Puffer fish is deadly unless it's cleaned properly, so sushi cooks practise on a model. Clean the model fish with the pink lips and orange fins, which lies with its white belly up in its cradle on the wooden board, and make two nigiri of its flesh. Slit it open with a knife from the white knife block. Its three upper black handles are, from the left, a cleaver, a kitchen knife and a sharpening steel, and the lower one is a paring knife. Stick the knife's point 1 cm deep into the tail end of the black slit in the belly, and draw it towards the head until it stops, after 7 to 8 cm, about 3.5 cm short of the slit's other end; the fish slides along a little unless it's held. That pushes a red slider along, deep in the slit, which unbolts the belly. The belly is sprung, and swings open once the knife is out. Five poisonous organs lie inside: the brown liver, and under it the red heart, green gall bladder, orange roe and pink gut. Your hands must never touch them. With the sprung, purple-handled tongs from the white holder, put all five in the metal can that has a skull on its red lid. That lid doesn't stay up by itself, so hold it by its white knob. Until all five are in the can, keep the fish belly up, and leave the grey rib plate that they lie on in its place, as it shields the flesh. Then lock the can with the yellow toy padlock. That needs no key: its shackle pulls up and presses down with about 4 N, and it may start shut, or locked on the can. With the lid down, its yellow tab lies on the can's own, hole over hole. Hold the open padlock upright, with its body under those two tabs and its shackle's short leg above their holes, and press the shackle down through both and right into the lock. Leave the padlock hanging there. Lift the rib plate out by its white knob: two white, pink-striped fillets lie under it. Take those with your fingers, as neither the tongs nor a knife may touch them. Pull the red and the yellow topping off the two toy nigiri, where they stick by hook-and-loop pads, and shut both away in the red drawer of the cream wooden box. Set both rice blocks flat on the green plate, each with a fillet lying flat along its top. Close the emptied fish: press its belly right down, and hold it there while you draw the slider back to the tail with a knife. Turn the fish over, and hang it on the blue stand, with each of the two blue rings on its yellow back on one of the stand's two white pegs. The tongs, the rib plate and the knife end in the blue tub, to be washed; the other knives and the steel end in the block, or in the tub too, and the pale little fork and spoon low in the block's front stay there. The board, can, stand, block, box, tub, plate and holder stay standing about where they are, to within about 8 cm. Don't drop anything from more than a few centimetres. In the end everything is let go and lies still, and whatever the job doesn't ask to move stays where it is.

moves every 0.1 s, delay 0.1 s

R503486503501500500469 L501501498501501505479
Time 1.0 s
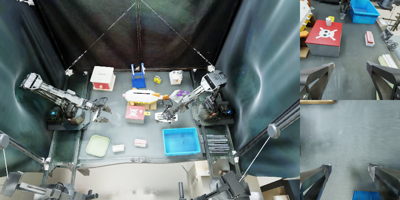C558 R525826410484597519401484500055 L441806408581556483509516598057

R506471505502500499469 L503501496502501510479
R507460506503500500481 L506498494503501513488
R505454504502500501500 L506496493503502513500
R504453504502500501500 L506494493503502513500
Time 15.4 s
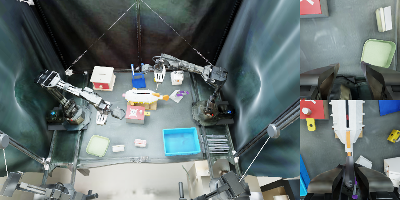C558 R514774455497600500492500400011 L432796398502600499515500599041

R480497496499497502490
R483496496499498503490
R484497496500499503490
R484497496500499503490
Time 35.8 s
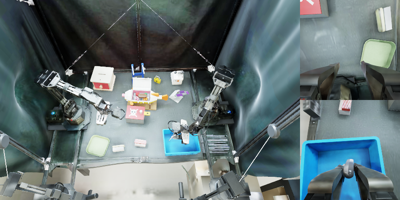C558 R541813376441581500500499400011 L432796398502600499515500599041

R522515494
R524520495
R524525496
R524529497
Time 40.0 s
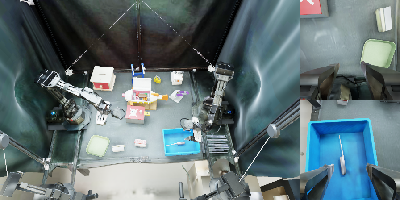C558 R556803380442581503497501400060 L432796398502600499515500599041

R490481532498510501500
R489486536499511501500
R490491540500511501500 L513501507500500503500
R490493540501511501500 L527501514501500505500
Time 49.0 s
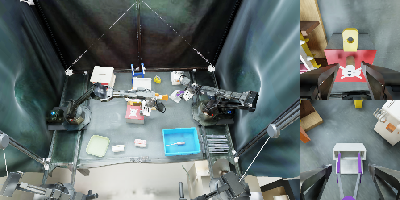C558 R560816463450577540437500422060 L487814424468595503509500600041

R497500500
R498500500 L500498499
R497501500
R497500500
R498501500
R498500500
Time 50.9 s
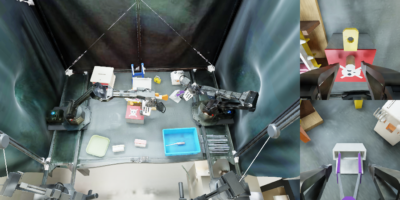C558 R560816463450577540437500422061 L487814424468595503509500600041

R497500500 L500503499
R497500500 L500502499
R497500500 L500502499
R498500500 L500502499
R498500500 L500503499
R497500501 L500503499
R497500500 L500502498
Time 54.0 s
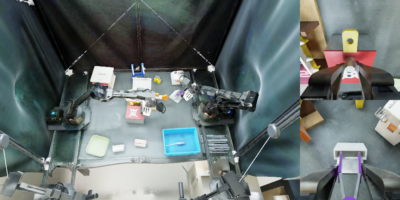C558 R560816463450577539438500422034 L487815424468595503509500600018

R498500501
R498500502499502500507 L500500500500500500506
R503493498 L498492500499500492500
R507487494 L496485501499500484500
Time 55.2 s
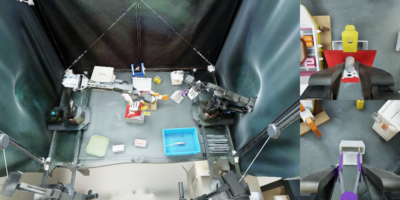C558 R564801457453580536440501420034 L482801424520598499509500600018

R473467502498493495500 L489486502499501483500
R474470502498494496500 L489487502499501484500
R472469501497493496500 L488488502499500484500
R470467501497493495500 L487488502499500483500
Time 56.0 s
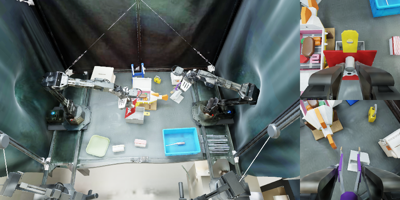C558 R549784458461589524455504411034 L473794425554584495510500600018

R464479500498493496500 L489494502499500485500
R459484499497493495500 L489494501499500486500
R453486499497492494500 L489493503499500485500
R464488499498494497500 L492495502499499489500
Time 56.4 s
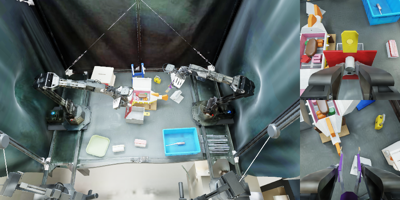C558 R537780458467593518462504407034 L468792425567573493511500599018

R464490498498494497500 L497497502499499493500
R459492498498493497500 L500498502500499497500
R453493498497492496500 L502498502
R463494497498494497500 L501500502
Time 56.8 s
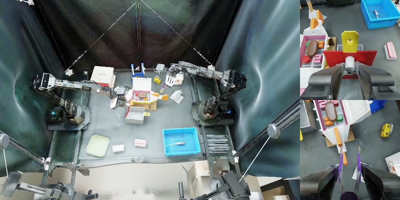C558 R526779458472595512470504405034 L467792425571570492511500599018

R463492497498494498500 L501500502
R459492497498493497500 L501500502
R453491497497492496500 L502498502
R464492498498494498500 L502499502
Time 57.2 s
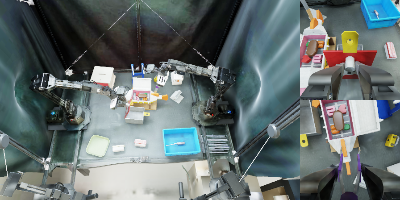C558 R514779458479597508478503402034 L467792425571570492511500599018

R464492498498495498500 L502499502
R459491497498494497500 L502499502
R453491496497492496500 L502498502
R465492496498494498500 L502499502
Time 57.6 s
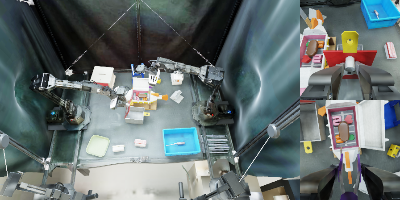C558 R500779457486599503486501401034 L467792425571570492511500599018

R469495497498495499500 L502499502
R470498497498495499500 L502499502
R470498496498495499500 L502499502
R474496496499496500500 L502499502
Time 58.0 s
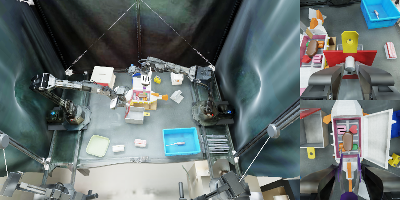C558 R493781457491600500491499400034 L467792425571570492511500599018

R482494496499497502500 L502499502
R489496497500498503500 L501499502
R493499498500499503500 L502499502
R494501498500499503500 L501499502
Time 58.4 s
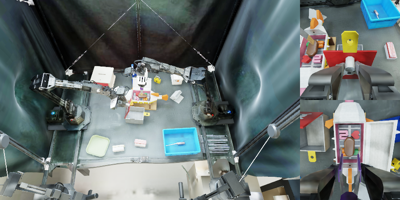C558 R489782457492600500493499400034 L467792425571570492511500599018

R495502497500499503500 L502499502
R497502497 L502499502
R497501498 L501500502
R497500497 L502499502
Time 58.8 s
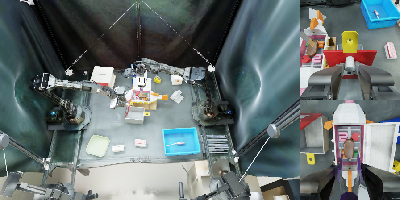C558 R489785457492600500493499400034 L467792425571570492511500599018

R497500498 L502499502
R497499497 L502499501
R497496497 L501500502
R497494497 L501499502
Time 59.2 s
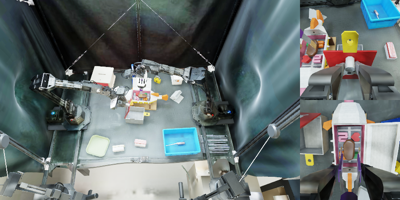C558 R489787457492600500493499400034 L467792425571570492511500599018

R497494497 L502499502
R497494497 L502499502
R497494498 L502499501
R497494498 L502499502
R497493497 L502498502
R497494497 L501500502
R497494497 L502499502
R497494497 L502499502
R497493498 L502498502
R497493497 L501499502
R497492498 L502499502
R497493497 L502499502
R497493498 L502499502
R497492497 L502499502
R497493498 L501499502
R497493497 L502499502
R497494497
R498494498 L502499502
R497493498 L502499502
R498493499
R498493499 L502499502
R498494498 L501499502
R497493498 L502499502
R499495499 L502499502
R500498498500500501500 L501499502
R500498497 L501499502
R500497497
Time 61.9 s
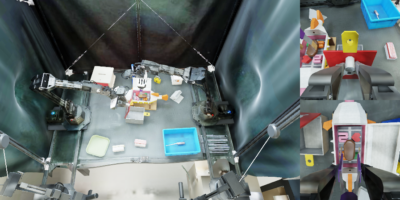C558 R489788457492600499493499400034 L467792425571570493511500599018

R500498497500500501500 L501499502
R501498497 L501499502
R501498497500500500500 L501499502
R500497498
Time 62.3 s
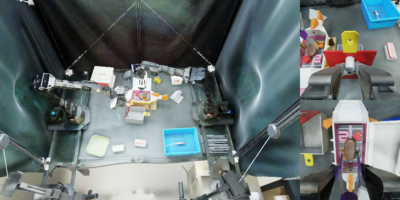C558 R490790456494600499493499400034 L467792425571570493510500599018

R499497498
R499500498
R499501498 L501499502
R499501498
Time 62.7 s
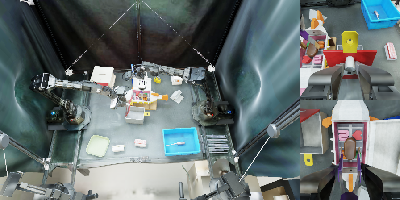C558 R490791456494600499493499400034 L467791425571570493510500599018

R498501498
R498501499
R498500499
R498501499
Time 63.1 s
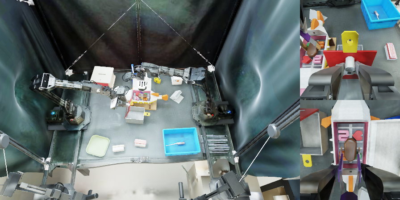C558 R490793456494600499493499400034 L468791425571570493510500599018

R499501498
R498499499
R498497498
R498495499
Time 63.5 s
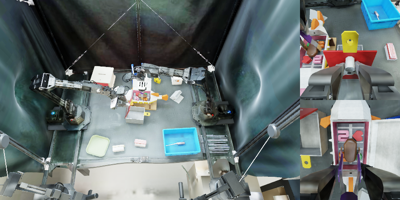C558 R490794456494600499493499400033 L468791425572569493510500600018

R498495498
R498496499
R499495499
R498495499
R498495499
R498495499
R499496499
R498495499
R498495499
R498495499
R498495499
R498494499
R498495499
R498495498
R498495499
R498495499
R498494498
R498495499
R498495499
R498495499
R498494498
R498495499
R498495499500500502490
R498495499
R499495499500500502484
R499495500500500501486
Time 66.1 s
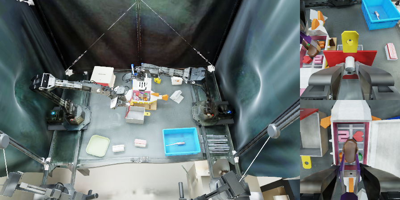C558 R490794456494600499493499400028 L468791425572569493510500600018

R500495499500500501487
R499495499500500501487
R500483500
R500471499
R500466497499505506490
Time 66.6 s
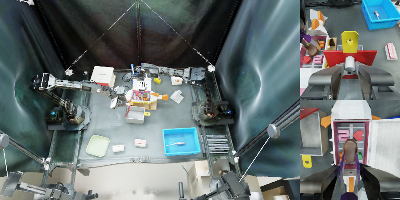C558 R490792456495600499494499400028 L468791425572569493510500600018

R502467493498510509490
R502477489496516510490
R502489485495519508490
R501497483494520506490
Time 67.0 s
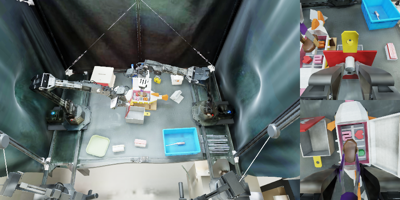C558 R491785453486599497476494403028 L468791425572569493510500600018

R501500481494520505490
R501500482494521505490
R501499482494521505490
R501500483494521505490
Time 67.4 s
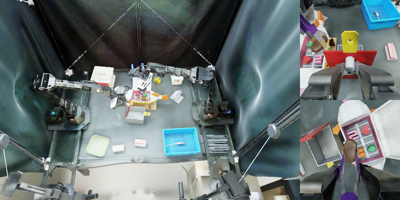C558 R491785447480598495451486414028 L468791425572569493510500600018

R501500483494521506490
R501501482494521506490
R501501483494520505490
R501501483494520505490
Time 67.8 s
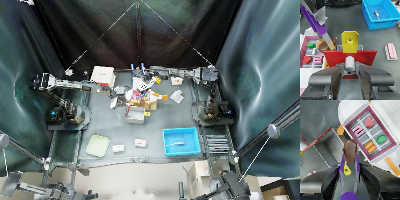C558 R491786441473596494431477431028 L468791425572569493510500600018

R501501483494521505490
R501502483494521505490
R501501483494520505490
R501501484495520505490
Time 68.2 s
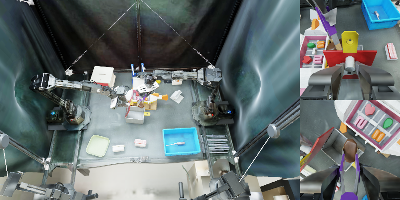C558 R492787434467594495417468455028 L468791425572569493510500600018

R501502485495520505490
R501502485495520505490
R501503485495521505490
R501503485495520505490
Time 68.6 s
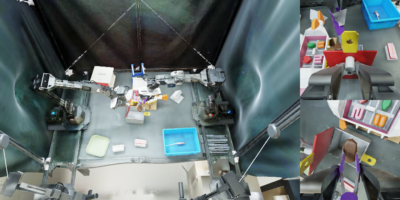C558 R492788428461592498410461482028 L468791425572569493510500599018

R501502484495520505490
R497509486496518504490
R494515488496517504490
R488526495498510502490
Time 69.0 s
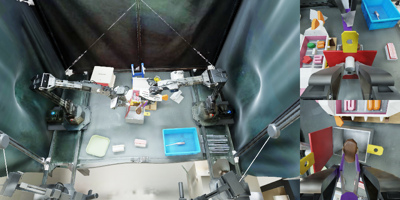C558 R491790423455589503411455509028 L468791425572569493510500599018

R485536500500504500490
R484539503
R486534504
R489529504
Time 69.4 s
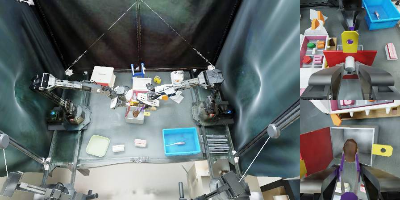C558 R486800422454589503412454512028 L468791425572569493510500599018

R493519505
R494516506
R495517506
R494515505
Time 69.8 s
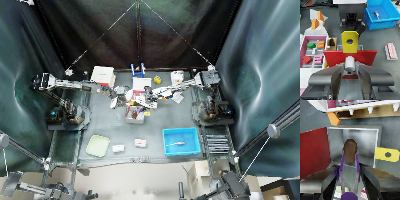C558 R484805422455589503412455511028 L468791425572569493510500599018

R495513506
R496512507
R496510507
R496510507
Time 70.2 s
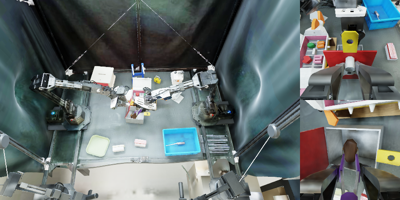C558 R483808421455589503411455511028 L468791425572570493510500599018

R495509507
R495509507
R496507507
R497504507
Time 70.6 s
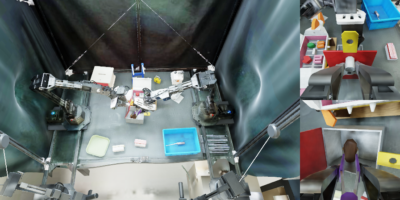C558 R482811421455589503411455511028 L468791425572570493510500599018

R498503507
R498503507
R498503507
R498502507
R498502507
R498503507
R498503506
R498503507
R498502506
R498502507
R498503507
R498502507
R498503507
R497501507
R498502507
R499503506
R498503506
R499503507
R498502506
R498503507
R498502507
R498501506
R498502507
R498502507
R498502507501501500514
R498503507
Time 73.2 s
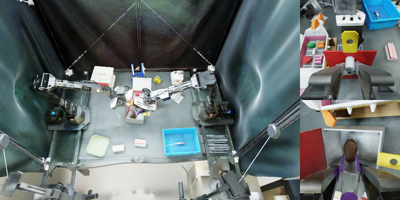C558 R482811422455589503411455511031 L468791425572570493510500599018

R498502507
R498502506501501500491
R499503506501501499491
R499502504501500500494
